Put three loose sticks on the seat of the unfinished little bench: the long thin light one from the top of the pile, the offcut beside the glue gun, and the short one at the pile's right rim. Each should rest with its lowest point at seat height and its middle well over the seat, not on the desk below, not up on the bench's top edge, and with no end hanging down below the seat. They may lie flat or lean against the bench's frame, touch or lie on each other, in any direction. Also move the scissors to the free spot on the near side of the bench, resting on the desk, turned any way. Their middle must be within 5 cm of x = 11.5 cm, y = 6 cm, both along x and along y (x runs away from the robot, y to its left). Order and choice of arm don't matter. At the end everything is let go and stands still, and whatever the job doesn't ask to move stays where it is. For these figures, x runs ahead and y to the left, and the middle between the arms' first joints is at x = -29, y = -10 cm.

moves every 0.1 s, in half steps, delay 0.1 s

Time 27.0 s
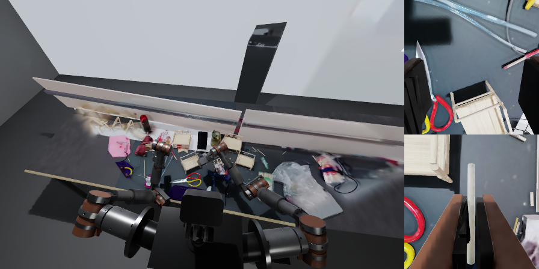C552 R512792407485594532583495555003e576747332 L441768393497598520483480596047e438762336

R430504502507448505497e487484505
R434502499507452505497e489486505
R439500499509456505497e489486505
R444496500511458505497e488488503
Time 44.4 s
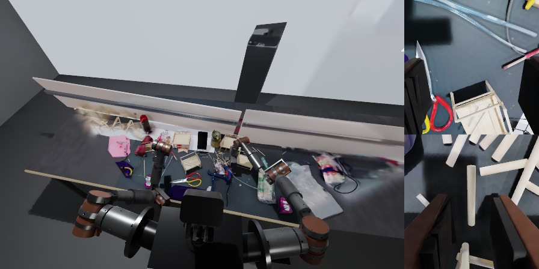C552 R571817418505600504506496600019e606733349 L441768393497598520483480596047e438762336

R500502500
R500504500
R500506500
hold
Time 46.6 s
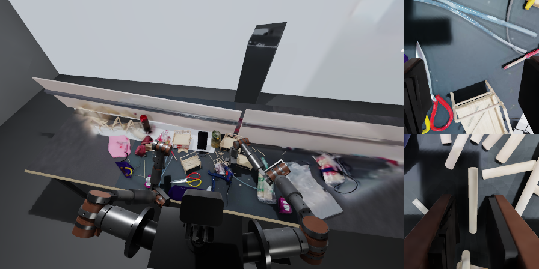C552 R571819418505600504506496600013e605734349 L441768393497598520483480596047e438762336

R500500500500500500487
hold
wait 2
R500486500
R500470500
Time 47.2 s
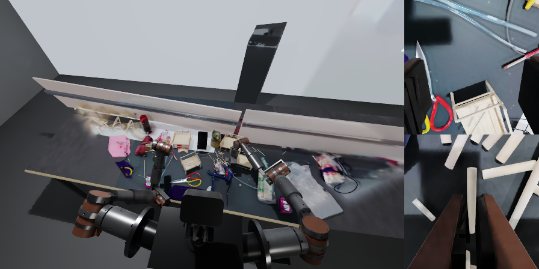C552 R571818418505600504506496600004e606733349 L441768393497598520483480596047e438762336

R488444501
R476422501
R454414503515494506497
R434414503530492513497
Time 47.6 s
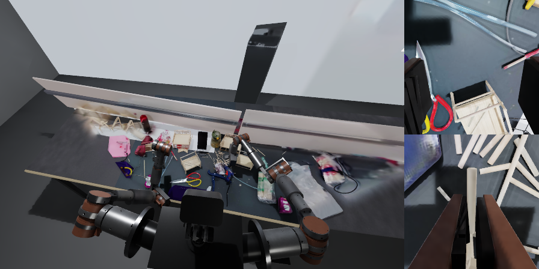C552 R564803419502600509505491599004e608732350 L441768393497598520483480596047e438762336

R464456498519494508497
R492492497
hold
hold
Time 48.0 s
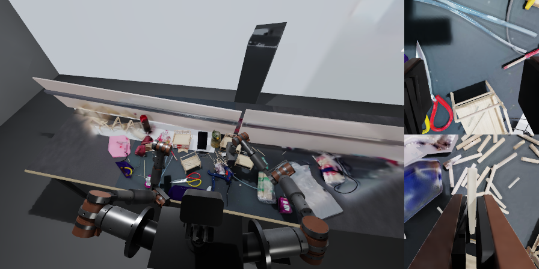C552 R560797418498599517503483599004e611734349 L441768393497598520483480596047e438762336

hold
R472500505504500502497e484500500
R399500513517498504497e439502497
R312492514531494509497e388502490
R251472501538488516497e357496479
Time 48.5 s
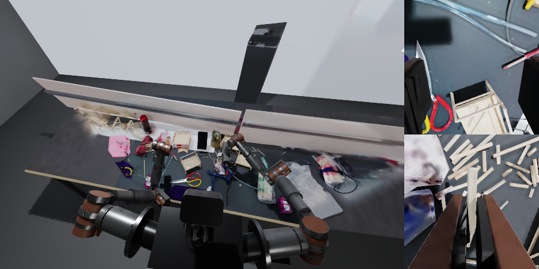C552 R540797421496596529503471596004e600734347 L441768393497598520483480596047e438762336

R233452483540486520497e354490470
R263444469534486520497e374486465
R344456467522488514497e419488473
R440480482509496505497e469494489
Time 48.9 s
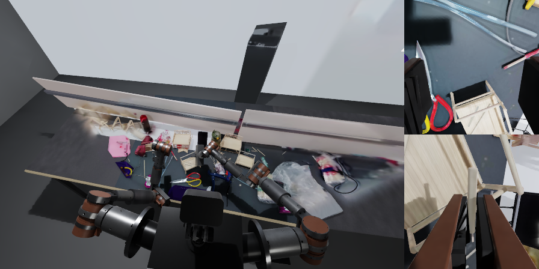C552 R493787416479584550500449586004e578733343 L441768393497598520483480596047e438762336

R490496497
hold
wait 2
R500512502
R500524502
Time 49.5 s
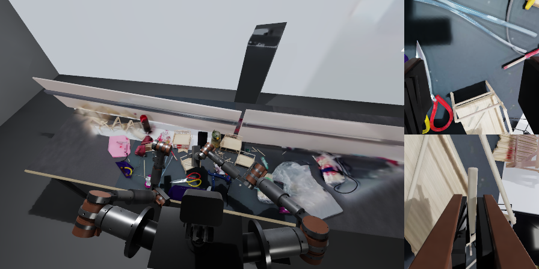C552 R492787416479584551500448586004e575732341 L441768393497598520483480596047e438762336

R500528502
R502530502
R502530502
R500520502
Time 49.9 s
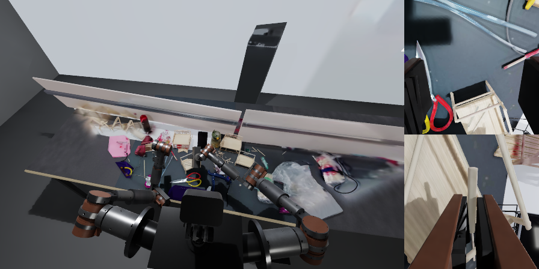C552 R493793417479584551501448586004e574734341 L441768393497598520483480596047e438762336

R500520500
R500526500
R502530500e500496502
R500528500e500496502
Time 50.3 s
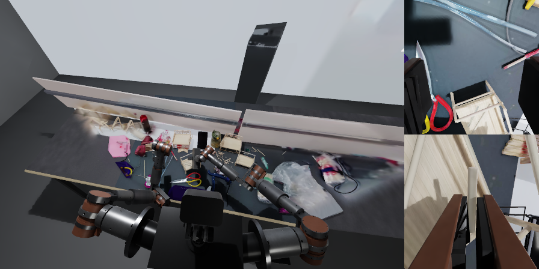C552 R493799417480584550500448586004e574734340 L441768393497598520483480596047e438762336

R500526502
R500520500
R500508498498500500514
R500500498498500500509
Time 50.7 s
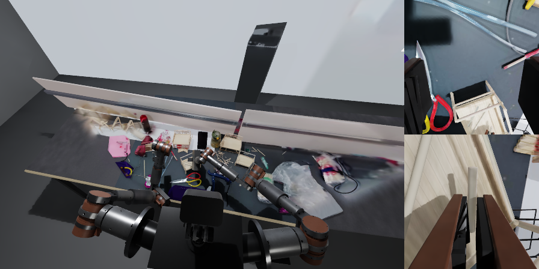C552 R493802417480584551500448586011e573734340 L441768393497598520483480596047e438762336

hold
hold
hold
hold
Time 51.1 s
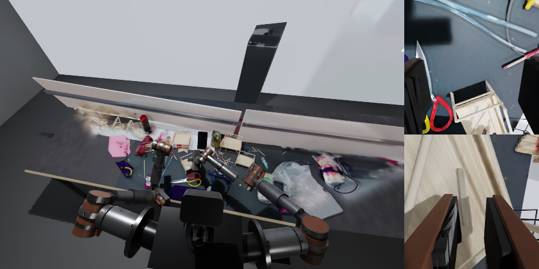C552 R493802417480584550500448586013e574734340 L441768393497598520483480596047e438762336

hold
R500482500
R500464500
R500428502502500500506
R500402502502500500506
R528400497
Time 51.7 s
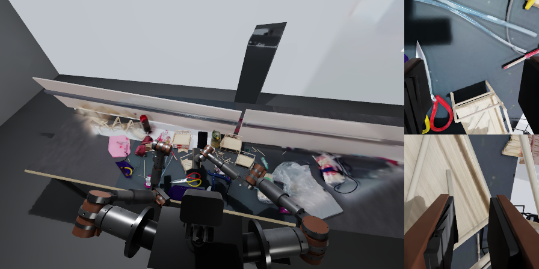C552 R493789417480584550499449586018e577732343 L441768393497598520483480596047e438762336

R557410488
R579422483
R584426481e592492530
R589430482e589486527
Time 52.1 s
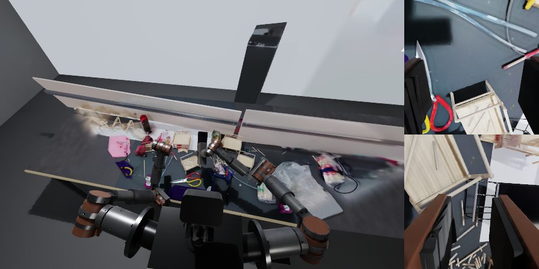C552 R507771412479584550500449586018e590730348 L441768393497598520483480596047e438762336

R589428482
R551460490
R514488500
hold
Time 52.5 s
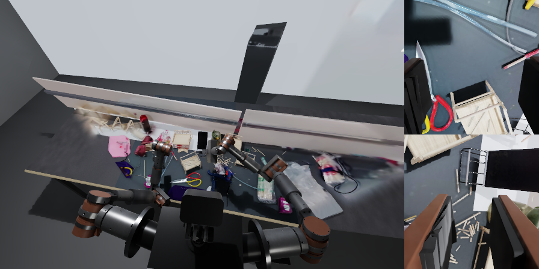C552 R518762410480584551500448585018e602728351 L441768393497598520483480596047e438762336

hold
hold
hold
hold
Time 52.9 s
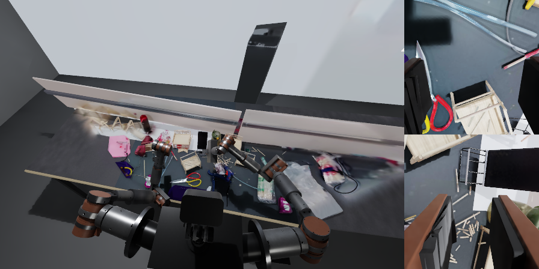C552 R518762410480584551500448585018e602728351 L441768393497598520483480596047e438762336

hold
hold
hold
hold
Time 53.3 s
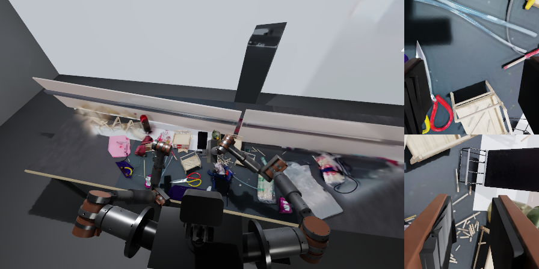C552 R519762410480584551500448585018e602728351 L441768393497598520483480596047e438762336

hold
hold
hold
hold
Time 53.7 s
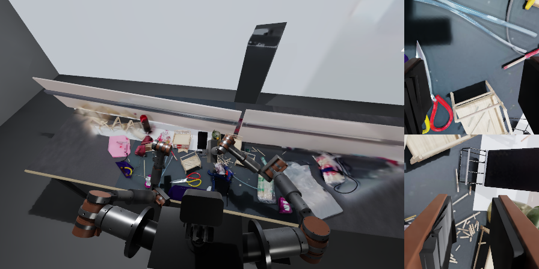C552 R518762410480584551500448585018e602728351 L441768393497598520483480596047e438762336

done
